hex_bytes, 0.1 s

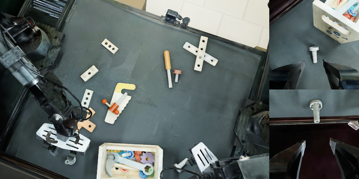R -230 657 -94, -22 76 -60, 94 0 -35, 45. L 183 667 -133, -32 93 -19, -51 0 86, 37. Camera 779, 0 98 18, 100 0 0

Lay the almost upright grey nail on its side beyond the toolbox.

8008008008008008003E58048008088008008005EF
